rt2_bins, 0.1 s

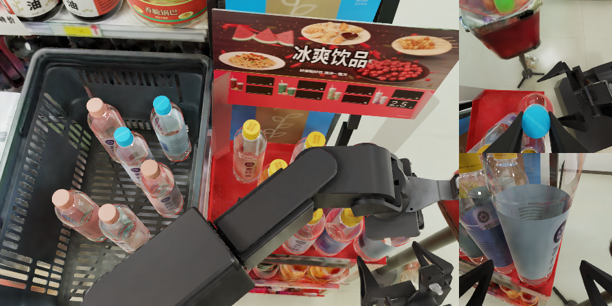R 378 -226 111, 94 1 -34, 1 -100 -1, 99. L 414 -220 245, -18 -54 -82, -96 29 1, 28. Camera 309 70 870, 39 -10 -92, -24 -97 0

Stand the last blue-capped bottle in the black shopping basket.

0 128 128 128 128 128 128 3 128 128 147 128 128 128 255
